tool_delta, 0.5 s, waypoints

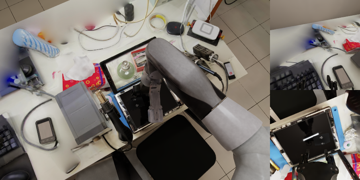R 51 686 154, -10 98 -15, -99 -11 -11, 52. L -486 638 -33, -4 69 72, 99 -6 10, 69. Camera 756, 3 97 24, 100 -3 0

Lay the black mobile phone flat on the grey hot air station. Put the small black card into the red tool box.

R511505497509491438499 L499517503501496500500
